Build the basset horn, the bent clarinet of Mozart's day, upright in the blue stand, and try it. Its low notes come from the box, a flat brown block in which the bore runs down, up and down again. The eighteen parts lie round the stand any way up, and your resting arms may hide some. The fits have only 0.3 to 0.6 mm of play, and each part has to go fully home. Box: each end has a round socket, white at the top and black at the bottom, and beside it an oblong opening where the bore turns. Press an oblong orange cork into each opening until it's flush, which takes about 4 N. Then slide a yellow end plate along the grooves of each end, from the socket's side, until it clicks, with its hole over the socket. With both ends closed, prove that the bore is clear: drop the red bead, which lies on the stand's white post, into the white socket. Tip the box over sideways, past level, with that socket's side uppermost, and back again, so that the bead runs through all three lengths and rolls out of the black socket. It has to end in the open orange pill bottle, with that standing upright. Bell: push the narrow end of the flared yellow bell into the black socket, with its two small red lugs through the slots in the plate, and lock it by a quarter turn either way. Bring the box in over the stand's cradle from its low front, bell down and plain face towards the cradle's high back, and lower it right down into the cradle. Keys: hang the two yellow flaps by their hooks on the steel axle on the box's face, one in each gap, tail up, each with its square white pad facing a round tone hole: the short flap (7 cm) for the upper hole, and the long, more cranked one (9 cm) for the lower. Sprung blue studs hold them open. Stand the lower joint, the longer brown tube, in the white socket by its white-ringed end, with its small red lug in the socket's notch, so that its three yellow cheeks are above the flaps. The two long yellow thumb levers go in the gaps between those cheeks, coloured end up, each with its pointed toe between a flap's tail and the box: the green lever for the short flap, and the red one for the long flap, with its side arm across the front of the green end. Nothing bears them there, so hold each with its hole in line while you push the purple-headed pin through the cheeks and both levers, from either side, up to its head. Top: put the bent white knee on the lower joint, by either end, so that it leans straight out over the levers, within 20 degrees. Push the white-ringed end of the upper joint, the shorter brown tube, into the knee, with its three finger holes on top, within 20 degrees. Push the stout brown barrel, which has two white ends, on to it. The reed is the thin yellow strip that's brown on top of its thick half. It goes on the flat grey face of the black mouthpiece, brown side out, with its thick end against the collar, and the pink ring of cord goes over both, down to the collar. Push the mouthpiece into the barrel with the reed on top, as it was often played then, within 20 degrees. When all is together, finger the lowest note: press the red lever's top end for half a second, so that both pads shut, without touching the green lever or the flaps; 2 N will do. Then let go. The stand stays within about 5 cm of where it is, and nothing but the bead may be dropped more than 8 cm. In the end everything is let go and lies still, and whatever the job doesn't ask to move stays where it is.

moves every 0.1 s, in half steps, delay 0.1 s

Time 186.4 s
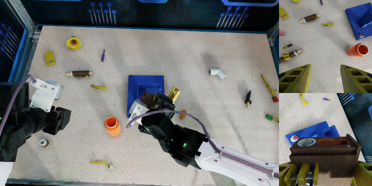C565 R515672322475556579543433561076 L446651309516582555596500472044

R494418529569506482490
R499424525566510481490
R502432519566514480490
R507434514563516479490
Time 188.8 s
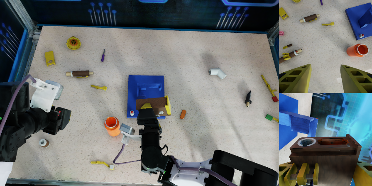C565 R516669319501502600477403502076 L446651309516582555596500472044

R504486500503502512490
R500492500503500507490
R498494501
R498498501
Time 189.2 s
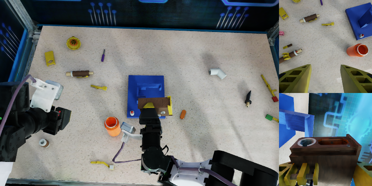C565 R517667319503500600482402501076 L446651309516582555596500472044

R496502500
R496504500
R496504500
R496504502
R496502502
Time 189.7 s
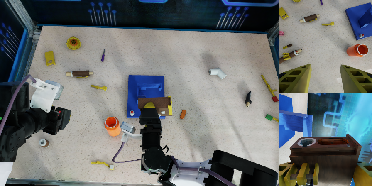C565 R517667319503500600483401500076 L446651309516582555596500472044

R497502499
hold
hold
L521484516499514507460
L544466532499526516460
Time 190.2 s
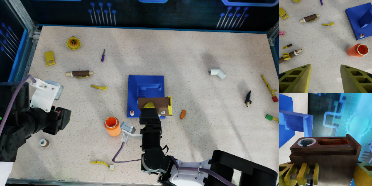C565 R517667319503500600482402500076 L446651309516582555596500472033

L562454546500536522479
L568446554503540525500
L543466539501528521500
L544466532502528523500
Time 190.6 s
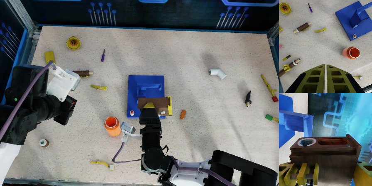C565 R517667319503500600482402500076 L456646316519584551589507455000

L551466533503530525500
L552470530502528523500
L557476530502528523500
L560478527502528523500
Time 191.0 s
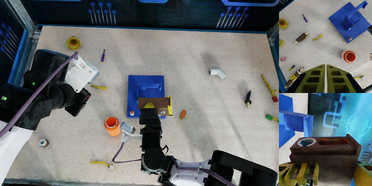C565 R517667319503500600482402500076 L465642320519585549580515442000

L560478527504528522500
L565482524504528522500
L568486521505528524500
L568486521506528522500
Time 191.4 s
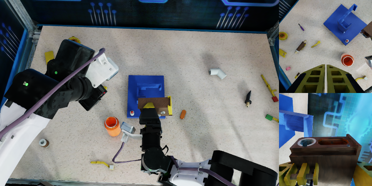C565 R517667319503500600482402500076 L476639323518586547569523431000

L572490516507528523500
L573492514507528523500
L573492514507528523500
L577496507507528523500
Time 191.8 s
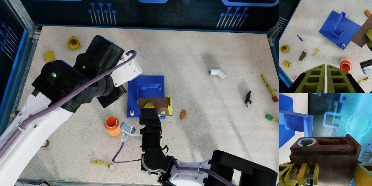C565 R517667319503500600482402500076 L489637325518586547555531422000

L578498505507528523500
L578500500507528523500
L580504495509528522500
L580508490509528524500
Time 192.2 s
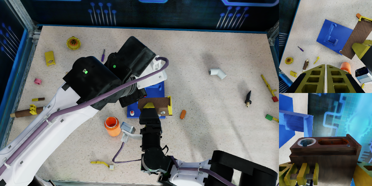C565 R517667319503500600482402500076 L503636325519586547540537416000

L579510489509528524500
L554508496507520519500
L543510497509516518500
L537510493508514516500
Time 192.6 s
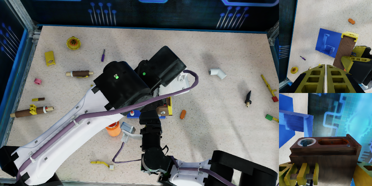C565 R517667319503500600482402500076 L515637322519586548525543413000

L543508493508514516500
L547510491507516514500
L532512498504510513500
L522512500503508512500
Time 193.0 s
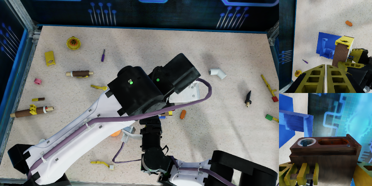C565 R517667319503500600482402500076 L521638319519585549517546413000

L521508501505506511500
L523508498505508511500
L524510495505508511500
L523512498503508510500
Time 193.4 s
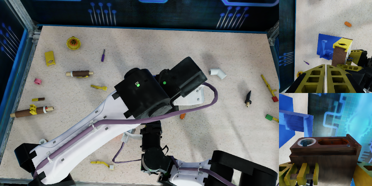C565 R517667319503500600482402500076 L524638319519585550513548413000

L521512499503508510500
L521512501503506510500
L514512502503504510500
L510510502502504508500
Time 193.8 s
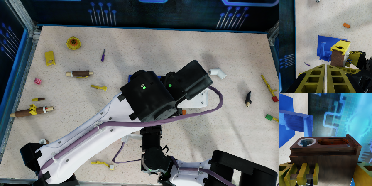C565 R517667319503500600482402500076 L526638318519585550510549413000

L506510504502502508500
L507510505503502507500
L507508505503502507500
L506508504501502506500
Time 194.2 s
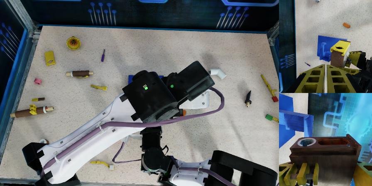C565 R517667319503500600482402500076 L526638318518585550509549414000

L505506502
hold
hold
hold
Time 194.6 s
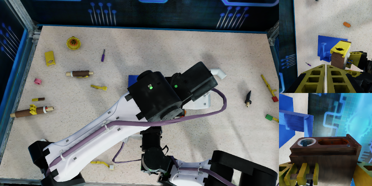C565 R517667319503500600482402500076 L527639318516585550507550414000

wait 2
L502506499
L504512498
L504518500
L504524500
L506522504
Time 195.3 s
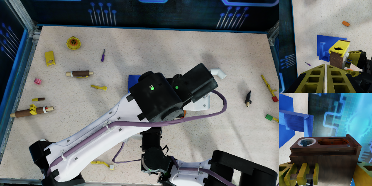C565 R517667319503500600482402500076 L527641318515586549506549413000

L506516504502498495500
L508508503505500491500
L506504504505500491500
L505502502506500488500
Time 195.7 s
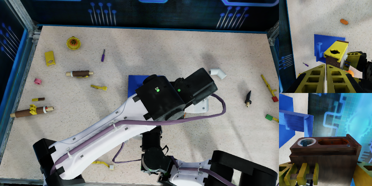C565 R517667319503500600482402500076 L528647318512587548505548412000

L505492502507498488500
L505490502507498488500
L505488502507498488500
L503490501506498488500
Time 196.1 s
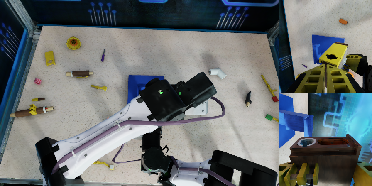C565 R517667319503500600482402500076 L528651318512587548504548412000

L501492502506498488500
L501490502505498487500
L500494500505498487500
R498496501 L501498497504500489500
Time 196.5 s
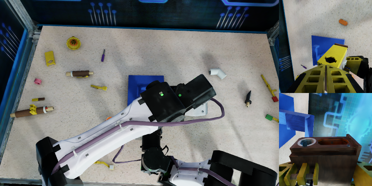C565 R517668319503500600481402501076 L529653318512587548505548413000

R498492501 L502504495500500491500
R498488501 L501512493497500495500
R496486502502498504490 L500514491
R496484500 L501518488496502495500
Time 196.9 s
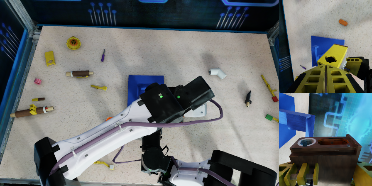C565 R517668319503500600481402501076 L529655318513586549505548413000

R496482500503498505490 L501520488494502496500
R496478500503498507490 L502524486492502497500
R494474501506498508490 L501530484490502498500
R494474501506498508490 L500534482489502501500
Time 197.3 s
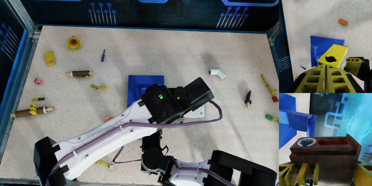C565 R517669319503501600480402502076 L529656318512586549505549413000

R494472501506498508490 L500536482489502501500
R494470501506498508490 L500534482489502501500
R494470501506498508490 L500534482489502501500
R496474500506498508490 L501528484490502498500
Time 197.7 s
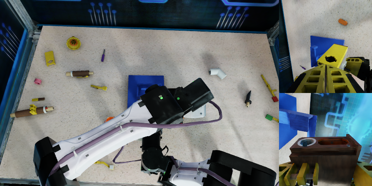C565 R517669319503501600480402502076 L529656318512586549505549413000

R498478501503498507490 L503522488492502497500
R498484501503500505490 L502516490496500495500
R500488500 L503512492497500495500
R500488500 L505512491495500494500
R500488500 L504512489495500494500
R500488500 L504512489495500494500
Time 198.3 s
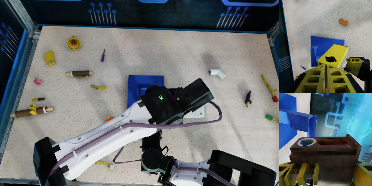C565 R517669319503501600480402502076 L529656318512586549505549413000

R500488500 L504512489495500494500
R500488500 L504512489495500494500
R500488500 L504512489495500494500
R500488500 L503512492494500496500
R500488500 L503512492
R500490500 L501512493
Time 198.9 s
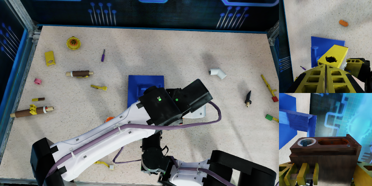C565 R517669319503501600481402501076 L529656318514585550506550414000

R500490500 L501512493
R500490500 L501512493
R498492501 L499512494
R498492501 L499512494
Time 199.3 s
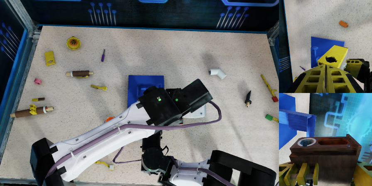C565 R517669319503501600481402501076 L529656318515585550507550413000

R498492501 L499512494
R498492501 L499512494
R498492501 L497512495
R498492501 L497512495
R498494501 L499512494
R498494501 L497512495
R498494501 L497512495
R498494501 L497512495
R498494501 L497512495
R498494501 L497512495
R498494501 L497512495
R498494501 L497512495
R498496501 L497514495
R498494501 L505482487496500500538
R498496501 L511450477496496497538
R496496502 L538466482490490494524
L557500495487484495500
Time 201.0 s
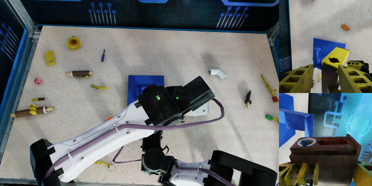C565 R517666319503499600482402500076 L532652317518585550510549413037

R500520500 L559518516489478496500
R503532501494502492490 L547528515488468494500
R503532501494502492490 L542524500488460488500
R503530501494502492490 L538522482488456484500
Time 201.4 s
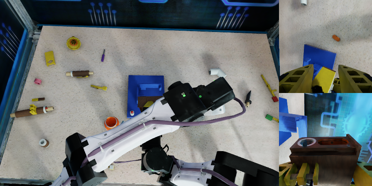C565 R516664319502497600485401498076 L543658317516589542519539410037

R503530501494502492490 L538524473487452482500
R503528501494502492490 L534528468487450482500
R503524501497502493490 L534528473487448482500
R504518500497502495490 L526528476488446484500
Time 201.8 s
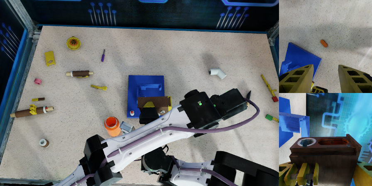C565 R516666319502499600484401499076 L551666310515592536540527413037

R504510500 L524528482488446484500
R504502500 L515532490489444486500
R504500500 L511536499489444487500
R504500498 L501534521489444487500
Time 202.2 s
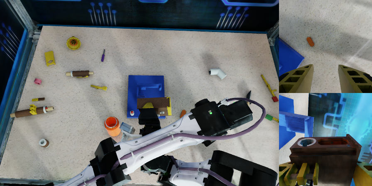C565 R516667319502500600482402500076 L555674305513595529562515423037

L498534541491444486500
L485530565492448488500
L472530589495452489500
L467530598498458492500
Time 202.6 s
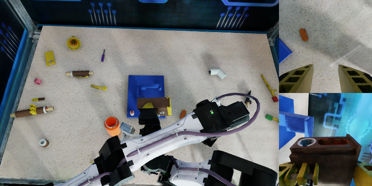C565 R516667319502500600482402500076 L555681305511597523579505439037

L469532593501466493500
L476528576503474492500
L485524561504480494500
L490510554505484493500
